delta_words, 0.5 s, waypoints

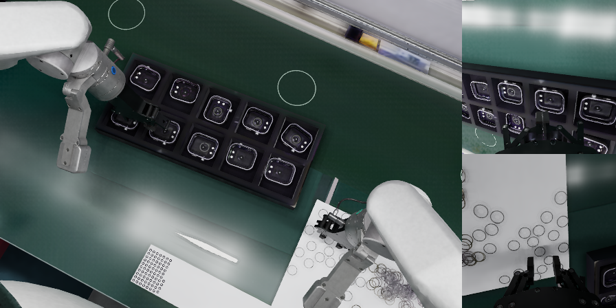R 177 906 116, -13 99 4, -86 -13 50, 26. L -141 870 311, 35 93 -13, -87 37 33, 0. Camera 953, 0 96 28, 100 0 0

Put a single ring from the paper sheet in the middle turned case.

R left 2 down 11 away 1 tipnear 1 ccw 16 tipright 8 close 1 L left 56 down 12 away 39 tipaway 2 tipleft 5 close 1
